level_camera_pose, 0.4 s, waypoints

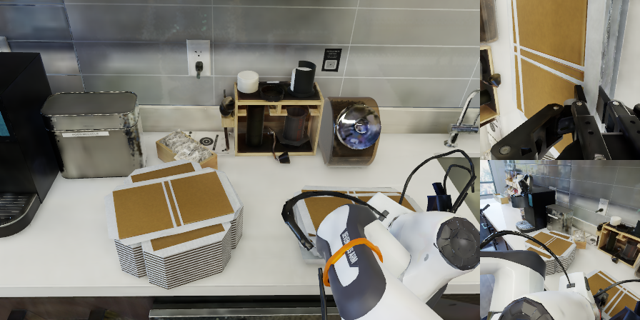R 287 658 584, -3 73 68, 4 68 -73, 16. Camera 777, 1 62 79, 100 -2 0
R572665396497573568504568427016

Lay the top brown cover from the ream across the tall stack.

R563637405497577564503564423000
